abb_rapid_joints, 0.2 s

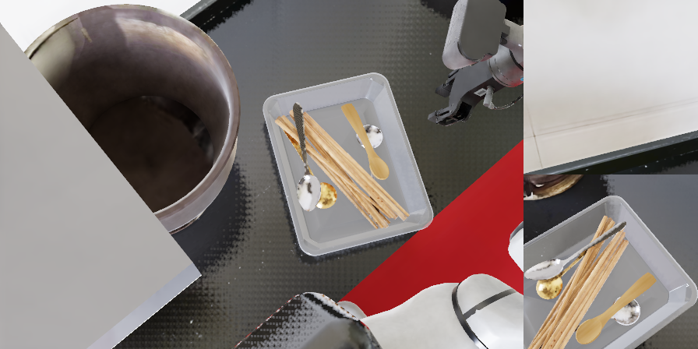R joints -15 68 -61 -108 -95 -99 147, 208 -413 147, 23 17 -96, 52 -85 -3, 38. L joints -12 -114 43 114 130 91 -152, 432 321 202, 79 -22 -57, -27 -96 -1, 66. Camera 102 14 944, 23 -19 -96, -64 -77 0
T_ROB_R: MoveAbsJ [-15.0,67.7,-60.5,-108.1,-94.6,-98.9,147.0], vmax, fine, tool0;
T_ROB_R: g_MoveTo 38.0;
T_ROB_L: MoveAbsJ [-12.5,-114.3,43.4,114.5,129.9,90.8,-152.4], vmax, fine, tool0;
T_ROB_L: g_MoveTo 65.6;

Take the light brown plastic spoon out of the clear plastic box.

T_ROB_R: MoveAbsJ [-9.5,69.6,-66.9,-115.2,-102.2,-97.7,169.1], vmax, fine, tool0;
T_ROB_R: g_MoveTo 37.7;
